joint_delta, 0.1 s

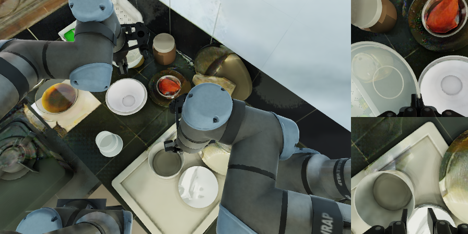R joints -17 -67 -134 -66 91 62, 214 -44 153, 0 5 -100, 18 -98 -5, 30. L joints -93 -89 -118 -47 92 75, 502 160 179, 26 3 -96, -94 -21 -26, 3. Camera 74 -5 759, 38 -1 -93, 0 -100 1

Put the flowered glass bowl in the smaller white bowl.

R500500500500500500499 L506623354524485477497
